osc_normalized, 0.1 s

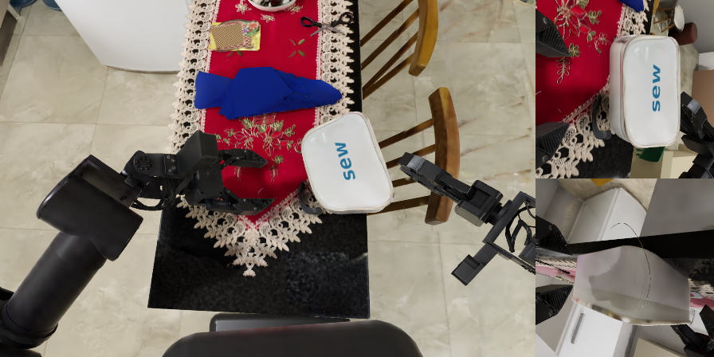R 410 -239 46, 65 72 -25, -5 37 93, 33. L 380 28 21, 15 -80 -58, -98 -18 0, 74. Camera 150 0 700, 33 4 -94, 1 -100 -3

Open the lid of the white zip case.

[0.026, 0.049, 0.015, -0.018, -0.014, -0.004, 0.40, -0.002, 0.000, 0.001, 0.000, 0.000, 0.000, -0.43]
